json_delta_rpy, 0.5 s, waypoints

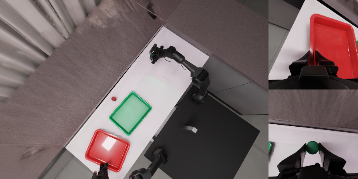R 518 -307 210, 53 6 -85, 11 -99 -1, 37. L 324 635 64, 54 -11 -83, 25 -93 28, 16. Camera 347 167 1273, 11 -15 -98, -80 -60 0

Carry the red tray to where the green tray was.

{"right": {"grip": 0.00}, "left": {"position": {"x": 0.5, "y": -2.8, "z": 37.4}, "rotation": {"roll": -0.1, "pitch": -0.6, "yaw": 0.8}, "grip": 0.00}}
